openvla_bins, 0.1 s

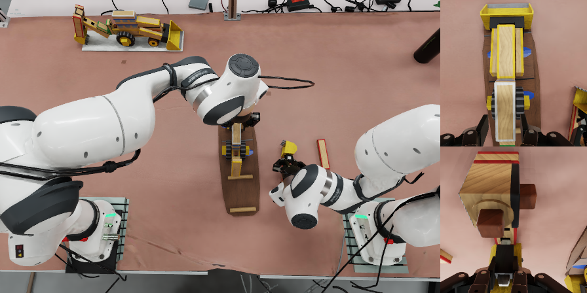R 268 48 1034, 10 -45 89, -99 -11 6, 22. L 59 -67 913, 2 32 95, 100 1 -3, 44. Camera 1057, -3 -31 -95

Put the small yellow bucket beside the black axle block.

128 128 128 128 128 128 0 128 128 128 128 128 128 128
